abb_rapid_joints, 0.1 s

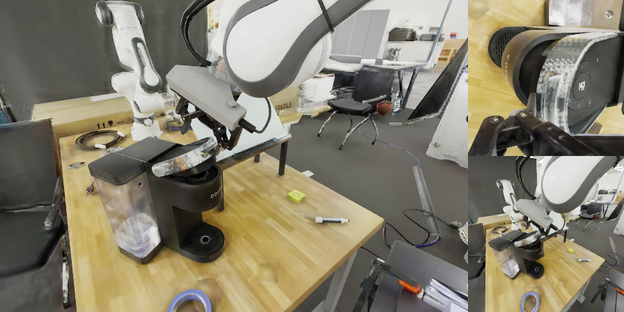R joints -10 -5 21 -134 6 155 81, 591 118 352, 42 10 -90, 87 23 44, 88. Camera 216 411 584, 59 -64 -49, -74 -67 -1
MoveAbsJ [-10.1,-4.9,21.2,-134.4,5.6,155.2,80.9], vmax, fine, tool0;
g_MoveTo 87.5;

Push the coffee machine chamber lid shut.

MoveAbsJ [-10.4,2.3,22.0,-114.9,-0.5,135.8,85.8], vmax, fine, tool0;
g_MoveTo 87.4;
